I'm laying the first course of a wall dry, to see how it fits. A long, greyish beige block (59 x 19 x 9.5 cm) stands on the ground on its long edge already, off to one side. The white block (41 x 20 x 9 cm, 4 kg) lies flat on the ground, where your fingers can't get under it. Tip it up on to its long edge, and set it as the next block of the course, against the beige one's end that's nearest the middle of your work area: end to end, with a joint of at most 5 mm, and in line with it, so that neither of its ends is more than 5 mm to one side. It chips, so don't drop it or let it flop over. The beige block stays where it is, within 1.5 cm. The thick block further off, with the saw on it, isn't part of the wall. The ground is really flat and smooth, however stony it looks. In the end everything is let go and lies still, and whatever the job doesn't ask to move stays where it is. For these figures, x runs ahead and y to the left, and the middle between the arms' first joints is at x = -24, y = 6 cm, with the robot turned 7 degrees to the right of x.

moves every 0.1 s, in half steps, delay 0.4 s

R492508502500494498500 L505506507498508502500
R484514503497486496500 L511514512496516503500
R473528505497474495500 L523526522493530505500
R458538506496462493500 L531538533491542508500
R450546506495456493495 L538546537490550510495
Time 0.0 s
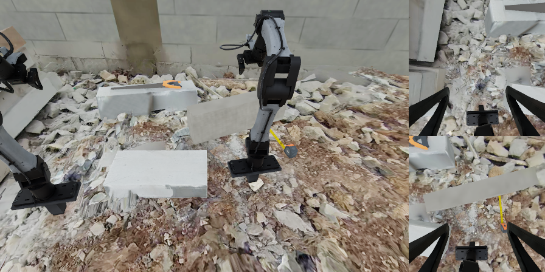C540 R548595470491590542598501518098 L331594429495589545599497517098

R446546507496452493495 L538546539492554510495
R446544507498450492500 L540544537494554511495
R445544503499450494500 L542544537494556509500
R445544501499450494500 L547546533494556509500
R445544499499450494500 L549546531494558509500
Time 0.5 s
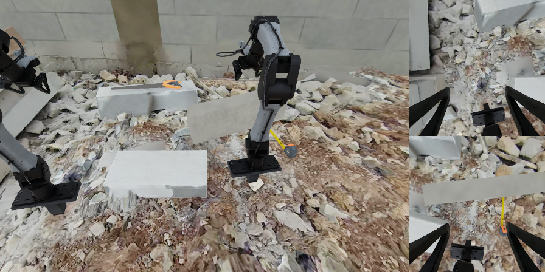C540 R543602469488592537594499534095 L336600433500591541600501497095

R444546495497450496494 L550548527495558507500
R443546491497450496494 L552548524495558507500
R444546487497450496495 L553548522495556505494
R444546485499448496500 L555548520495558505494
R447546482498448498500 L556550515495558505495
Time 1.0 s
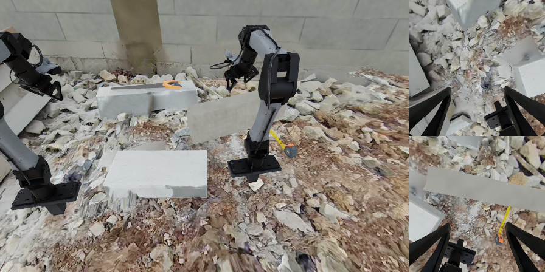C540 R533611469483594529580496560092 L344608439507594534593507463092

R449548478498450498500 L558550513495558503500
R448548476498450498500 L559552509495558503500
R448548472498448498500 L558552507496558503500
R451546469498448498494 L560552502496558501495
R453548467498450498494 L559552501496558501495
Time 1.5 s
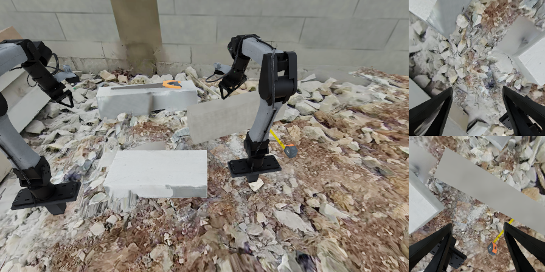C540 R524620466479595521559495581086 L353617443512596526574509434086

R454548464496450499495 L561552498494558501495
R456548462496450499500 L562554494494558501500
R459548459496450501500 L561554490494558499500
R460548455496448501500 L558554486494558499500
R464546452496448501500 L558552482494558499500
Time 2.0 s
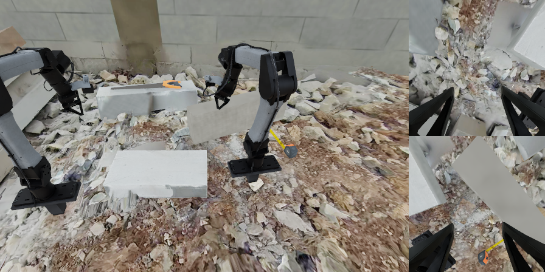C540 R516630460477596513532495595080 L364627444516597518547509412081

R464544450496448501500 L559554480494558499500
R467546447494450501494 L558554476491558498494
R469546445494450501494 L558554472491558498494
R475546444492450502495 L555554469491558498495
R476546442492450502500 L554554463491558496500
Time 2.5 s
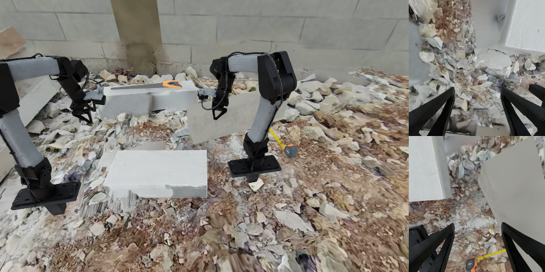C540 R509639453476597504502496600079 L374636443518598509513507401079

R480544439492450502500 L551554461491558496500
R481544436493450504500 L551554459489556496500
R485544436493450504500 L550554455489558496495
R488540439493452504500 L546550454489554496495
R491528453493462504500 L533538459489542496500
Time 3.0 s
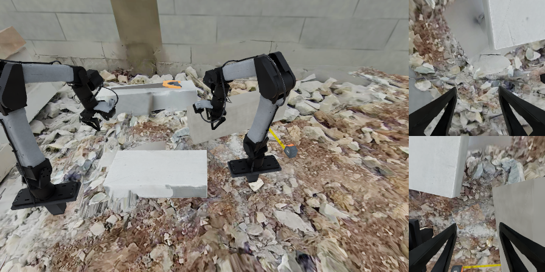C540 R505648444477597496473498596072 L384646439518598501477505403072

R493522456492468502494 L525532462489534496500
R496520460492472502494 L522528465489530496500
R498522458492474502500 L521530463489528496500
R500520459490476500500 L519528464487526496500
R501516463492480500500 L515524464487522496500
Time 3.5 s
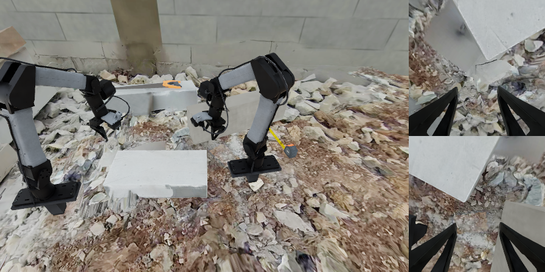C540 R502655435479597489448499585071 L393654435516598493448503415068

R501514465492482500500 L514522467489518496500
R503514465490484500500 L511522465487518498500
R504512467490484500500 L511522465487518498500
R504512467490484500500 L512520467487516498500
R504510469492488500500 L508516470487512498500
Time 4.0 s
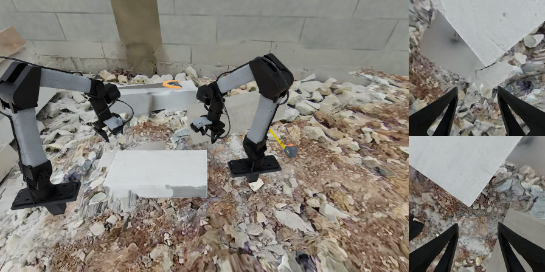C540 R502658431480597486437498578066 L396657432516598490436503423068

R505508473489490498500 L504512471487508498500
R506504476491494498500 L501512473487504498500
R504502479492494500500 L501510473487504498500
R504502479492496500500 L501510473487502498500
R504502479492496500500 L501510473487502498500
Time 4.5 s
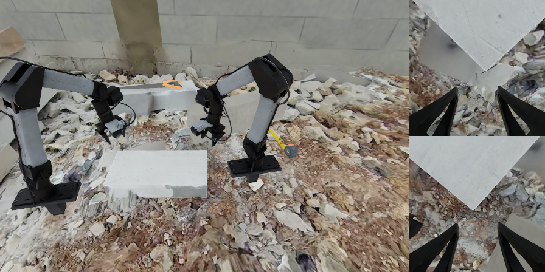C540 R502660429481597484432498574066 L398659431515598489430503429068

R504500481491496498500 L499508476490502500500
R505500485493498497500 L498504482492502500500
R506500491 L499500486494500501500
R503500495 L498500492
L497500495
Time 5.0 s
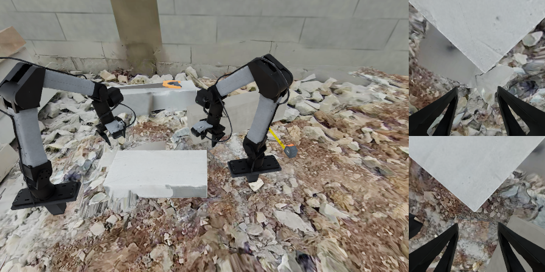C540 R501661427481597483431499572066 L398660429516598487429502430068

hold
hold
hold
hold
R496514503 L498514500
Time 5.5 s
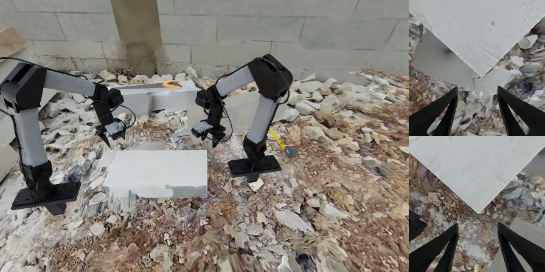C540 R502661426482596480430502572066 L398661427516597484428500430068

R494528501 L497528496
R492554502500498502500 L497554495502498500494
R490566502 L500566500504498497494
R487558505 L505558507505496497500
R480546510507498507493 L511548514509496496500
R476538511508498509493 L514538518511496494500
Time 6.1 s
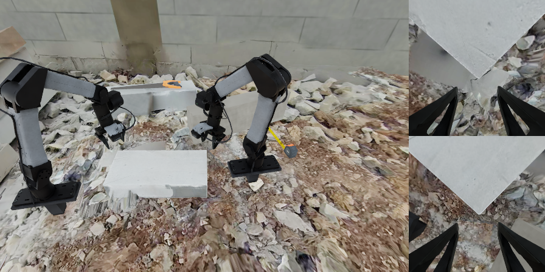C540 R502663425483596479430503571066 L397663425515597481428497430067

R480536510507498507500 L513536516509496494500
R485532507505500505500 L511534514507498496500
R487524509505500505500 L511524514507498496500
R487518507505502505494 L513518512507498496491
R488518502505502503494 L512516510507498496491
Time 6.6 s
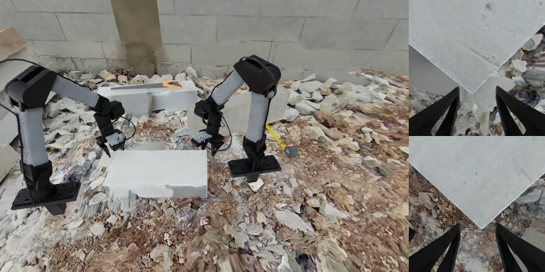C540 R502674424485596478429505570060 L396674423514597480429496429063

R490518500 L511518506507498496495
R492516500 L509516506505498497500
R492514500502504502494 L511512506505498497493
R491512498502504502494 L516510507505498497493
R494508499 L513506506
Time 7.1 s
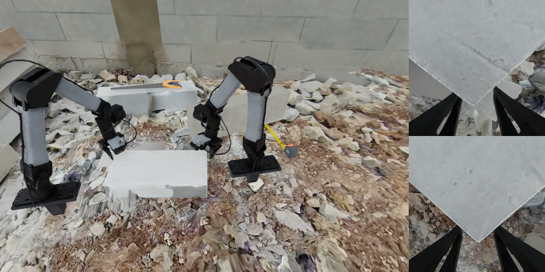C540 R500678424483596479428503569054 L397678422515597482430497429055

R496506501 L510504508
R496504503 L508504509
R498504502 L506504509
R498504502 L506502509
R498504502 L506502509
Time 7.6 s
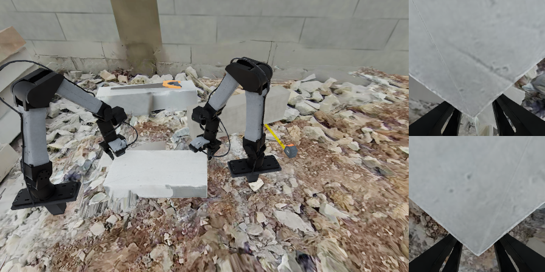C540 R499680423483596479428502569048 L398680422515597482430498429048

L505502507
L503502505
hold
hold
hold
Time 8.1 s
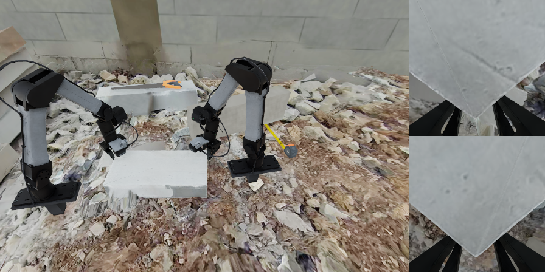C540 R498680424483596479428502570048 L398680422515597483430499429048

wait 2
R476494505502498510500 L521496502502502491500
R449486510506498521500 L542490506505502483500
R424474519509496533500 L564482514507504474500
R403464525509496543500 L577476519508504468500
R378450532511494555500 L596468522510506457500
